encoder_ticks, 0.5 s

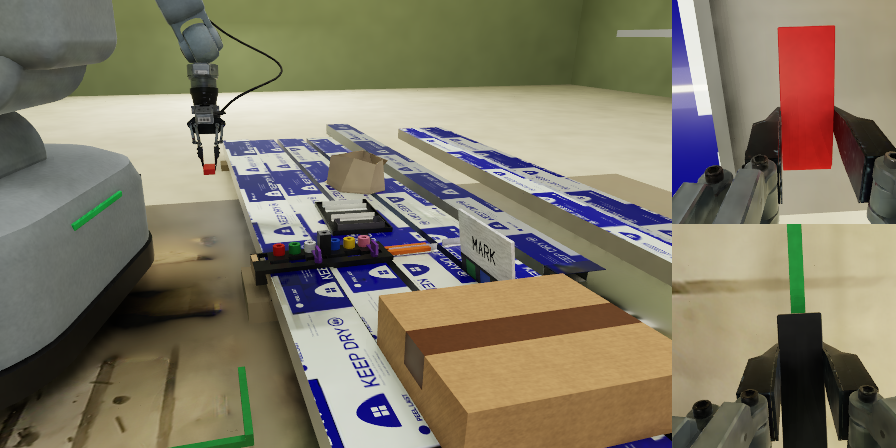R joints 32 -37 -148 102 39 6 4, -37 -412 98, 33 8 -94, 23 -97 0, 22. L joints -6 14 105 -89 -6 -16 25, 68 554 142, 4 -20 -98, -98 -20 0, 28. Camera 379 -722 448, 1 94 -34, 100 -1 0
2409,1628,362,3212,2492,2121,2099,22,1979,2202,3241,1036,1980,1864,2330,28

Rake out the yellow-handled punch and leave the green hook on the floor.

2462,1588,349,3175,2460,2102,2068,0,1979,2202,3241,1036,1980,1864,2330,15
